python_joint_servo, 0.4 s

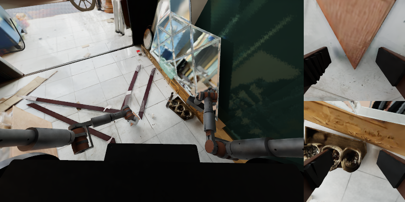R joints -80 102 116 -87 -22 75 30, 617 -371 158, 23 -20 -95, -66 -75 0, 72. L joints -106 -94 139 -53 -10 64 -31, 520 195 23, 2 -1 -100, -42 -91 0, 72. Torso joints 28. Base. Camera 157 1 972, 54 1 -84, 1 -100 0
right.servo_j([-1.400, 1.774, 2.021, -1.513, -0.381, 1.314, 0.530])
right.gripper.move(0.072)
left.servo_j([-1.846, -1.649, 2.421, -0.917, -0.175, 1.122, -0.547])
left.gripper.move(0.072)
torso.move(0.028)
base.move(0.000, 0.000, 0.000)

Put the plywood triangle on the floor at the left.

left.servo_j([-1.847, -1.651, 2.421, -0.907, -0.175, 1.115, -0.545])
left.gripper.move(0.071)
